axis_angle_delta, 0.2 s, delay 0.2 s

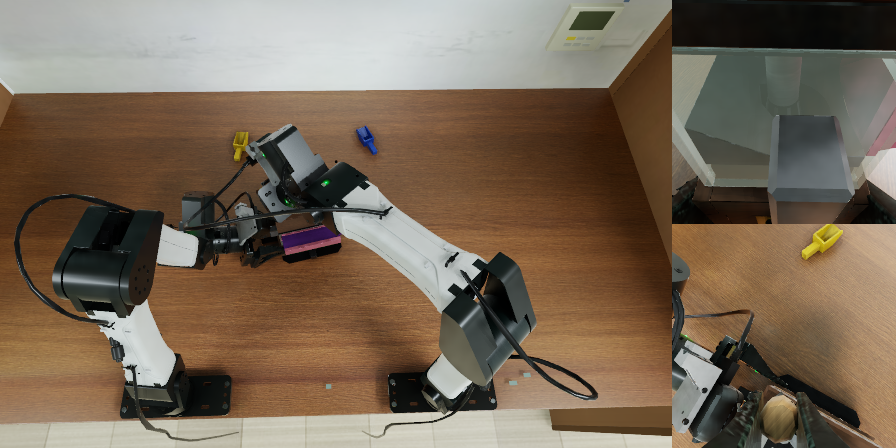R 342 57 213, 49 42 -77, 65 -76 0, 16. L 320 67 41, 21 -91 -36, -97 -23 0, 64. Camera -46 -36 878, 43 -2 -90, -2 -100 2

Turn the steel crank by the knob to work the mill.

right position: 3.9 -2.4 0.1; rotation: -0.54 -0.32 -0.78 0.2; gripper: 0.9
left position: 0.0 0.0 0.0; rotation: 0.91 -0.25 0.33 0.1; gripper: 2.3
